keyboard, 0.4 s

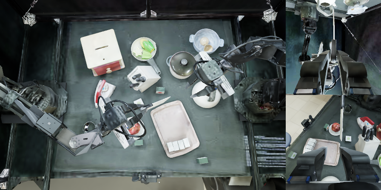R 146 646 172, -63 69 -36, -50 0 86, 25. L -7 635 113, 80 35 48, -51 0 86, 10. Camera 925, -1 97 24, 100 1 0

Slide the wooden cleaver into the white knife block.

R> d51 r6 w1 L> a17 r32 w16 i1 q1 j2 x10
